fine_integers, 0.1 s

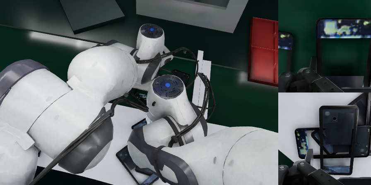R 351 -26 113, -1 0 -100, -73 68 0, 88. L 575 59 18, -2 2 -100, 1 100 2, 77. Camera 75 -27 947, 45 10 -89, 22 -97 0
35059,-2571,11283,12511,-28759,-12,8759,57519,5908,1849,-183,-31227,-250,7678

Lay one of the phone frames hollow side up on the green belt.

35078,-2549,11258,12515,-28763,-38,8837,58683,5170,1173,60,-31445,-3,3636
